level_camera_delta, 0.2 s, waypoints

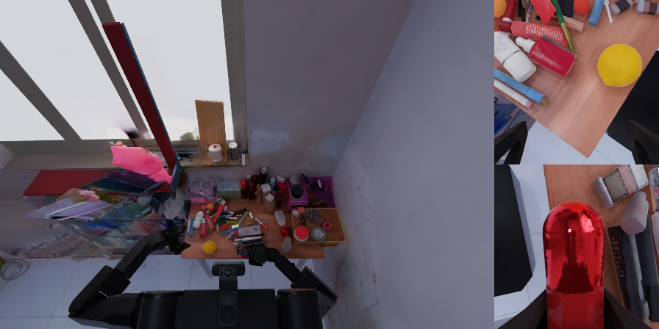R 6 1216 379, -23 94 26, 12 -24 96, 41. L -348 1108 429, 47 82 33, 57 0 -82, 85. Camera 1241, -2 77 64, 100 2 0

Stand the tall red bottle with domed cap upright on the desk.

R502483498501502511489 L500500500500500500501
